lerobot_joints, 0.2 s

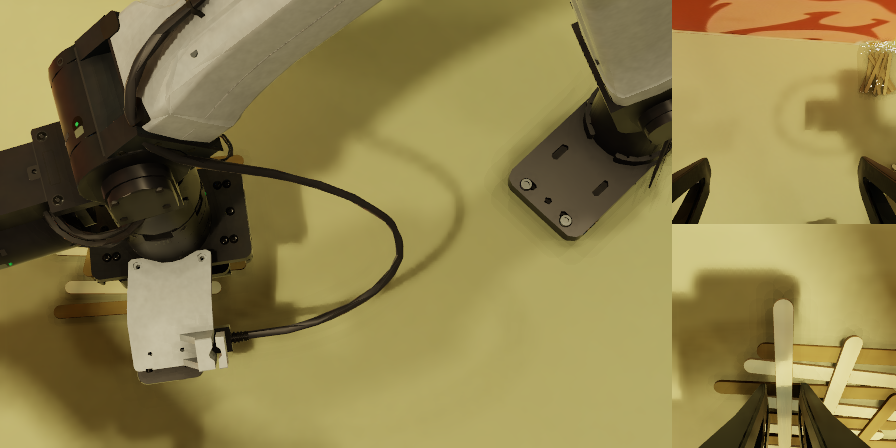R joints 64 112 72 -50 0 -81, 149 0 15, 0 0 -100, 57 82 0, 21. L joints 13 77 98 -83 6 11, 275 355 309, 48 0 -88, 1 -100 1, 98. Camera -88 74 737, 24 -22 -94, -69 -72 0
{"right_j1.pos": 64.4, "right_j2.pos": 111.6, "right_j3.pos": 72.0, "right_j4.pos": -50.3, "right_j5.pos": 0.0, "right_j6.pos": -80.9, "right_grip.pos": 22, "left_j1.pos": 12.8, "left_j2.pos": 76.7, "left_j3.pos": 97.5, "left_j4.pos": -83.0, "left_j5.pos": 5.9, "left_j6.pos": 10.5, "left_grip.pos": 100}

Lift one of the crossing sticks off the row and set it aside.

{"right_j1.pos": 64.4, "right_j2.pos": 111.6, "right_j3.pos": 72.0, "right_j4.pos": -50.3, "right_j5.pos": 0.0, "right_j6.pos": -80.9, "right_grip.pos": 4, "left_j1.pos": 12.8, "left_j2.pos": 76.7, "left_j3.pos": 97.5, "left_j4.pos": -83.0, "left_j5.pos": 5.9, "left_j6.pos": 10.5, "left_grip.pos": 100}
